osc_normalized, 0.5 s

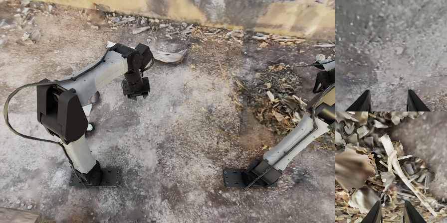R 331 -613 142, 1 -2 -100, 15 -99 2, 22. L 316 136 118, 2 -1 -100, 16 -99 1, 36. Camera -70 0 733, 46 2 -89, 1 -100 -2

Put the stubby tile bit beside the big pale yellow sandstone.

[0.000, 0.000, 0.000, 0.000, 0.000, 0.000, 0.55, 0.011, -0.433, -0.019, 0.002, -0.008, -0.291, 0.27]
